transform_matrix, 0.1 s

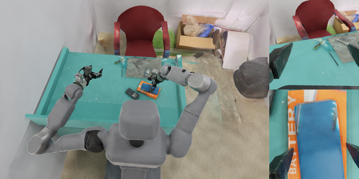R 545 -100 43, 9 30 -95, 96 -28 0, 88. L 537 329 295, 92 -25 -28, -27 -96 -2, 88. Camera -179 17 1212, 51 2 -86, 7 -100 2
right matrix: 0.265 0.960 0.088 0.545 0.913 -0.279 0.297 -0.100 0.310 0.002 -0.951 0.043; gripper: 0.088
left matrix: 0.269 -0.269 0.925 0.537 -0.094 -0.963 -0.253 0.329 0.959 -0.019 -0.284 0.295; gripper: 0.088

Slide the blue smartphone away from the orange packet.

right matrix: 0.265 0.960 0.088 0.545 0.913 -0.279 0.298 -0.099 0.310 0.002 -0.951 0.034
